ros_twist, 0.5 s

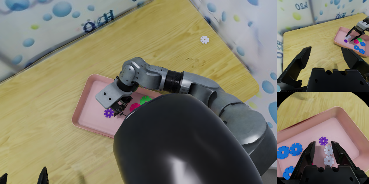R 243 55 34, -20 62 -76, 96 29 -2, 42. L 156 287 189, 78 -27 -57, -32 -95 1, 82. Camera 78 43 703, 25 -13 -96, -46 -89 0

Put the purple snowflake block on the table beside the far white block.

right_twist: {linear: {x: -0.003, y: 0.006, z: -0.033}, angular: {x: 0.00, y: 0.00, z: 0.00}}
right_gripper: {position: 0.042}
left_twist: {linear: {x: 0.000, y: 0.000, z: 0.000}, angular: {x: 0.00, y: 0.00, z: 0.00}}
left_gripper: {position: 0.082}
